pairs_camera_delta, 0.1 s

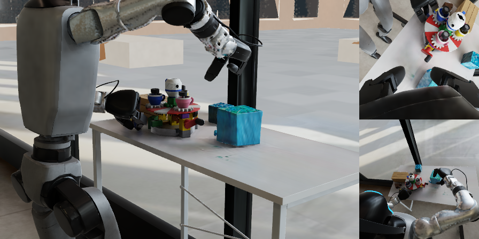R 84 -115 1275, -47 65 60, 36 -48 80, 39, tips -27 54 126, -27 100 119, -53 38 50. L -130 20 1499, 25 67 70, 89 13 -44, 10, tips 20 75 119, 21 91 122, 50 39 48. Camera 372, 1 -97 -22

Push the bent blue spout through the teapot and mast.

R: position x=+0 y=+0 z=+0 rotation rx=+0.0 ry=-0.1 rz=+0.0 grip=+6 thumb thumb_x=+0 thumb_y=+0 thumb_z=+0 index index_x=+0 index_y=-1 index_z=+0 middle middle_x=+0 middle_y=+0 middle_z=+0 | L: position x=-12 y=-6 z=-7 rotation rx=+0.1 ry=+2.9 rz=+0.6 grip=-10 thumb thumb_x=+0 thumb_y=+0 thumb_z=+0 index index_x=+0 index_y=+0 index_z=+0
